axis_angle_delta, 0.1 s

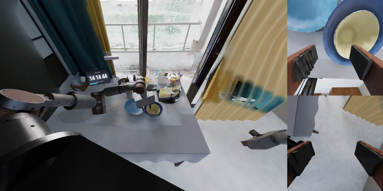R 584 -453 167, 30 0 -95, 60 -77 19, 72. L 600 208 132, 8 -11 -99, 64 -76 13, 55. Base. Head 23 45. Camera 144 29 766, 65 29 -71, 39 -92 -1

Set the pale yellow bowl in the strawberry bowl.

right position: 0.0 0.0 0.0
left position: -1.5 -0.2 3.2; rotation: 0.59 -0.49 0.64 0.7; gripper: 5.9
base: 0.0 0.0 0.0
head: -0.1 -0.1
